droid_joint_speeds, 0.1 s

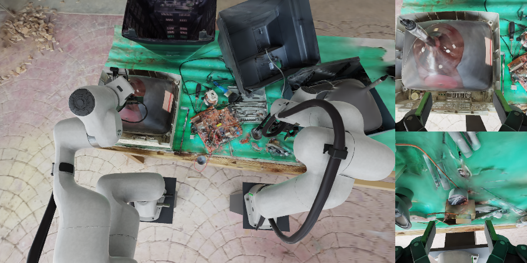R joints 20 5 -33 -148 2 131 -3, 331 -391 77, -36 6 -93, -18 -98 0, 77. L joints 5 -63 5 -160 1 127 10, 350 358 410, 49 2 -87, 0 -100 -2, 91. Camera -30 52 1172, 32 1 -95, 6 -100 1

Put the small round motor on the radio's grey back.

[0.00, 0.05, 0.00, 0.02, 0.04, 0.03, -0.03, 0.15, 0.00, 0.00, 0.00, 0.00, 0.00, 0.00, 0.00, 0.00]
